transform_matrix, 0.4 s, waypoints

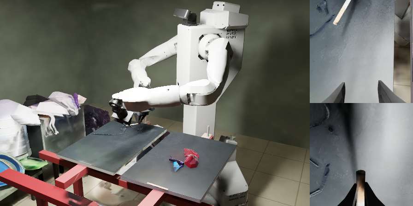R 445 40 89, 19 1 -98, -40 91 -7, 9. L 569 218 176, -32 -50 -81, -71 69 -14, 39. Camera 949 1773 875, -31 -89 -34, -94 33 0
right matrix: -0.897 -0.401 0.188 0.445 -0.407 0.913 0.007 0.040 -0.175 -0.071 -0.982 0.089; gripper: 0.009
left matrix: -0.630 -0.709 -0.317 0.569 -0.528 0.690 -0.495 0.218 0.570 -0.144 -0.809 0.176; gripper: 0.039

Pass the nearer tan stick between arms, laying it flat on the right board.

right matrix: -0.787 -0.567 0.244 0.472 -0.577 0.816 0.037 0.082 -0.220 -0.111 -0.969 0.108; gripper: 0.004
left matrix: -0.632 -0.712 -0.306 0.568 -0.534 0.687 -0.494 0.214 0.562 -0.149 -0.814 0.170; gripper: 0.038
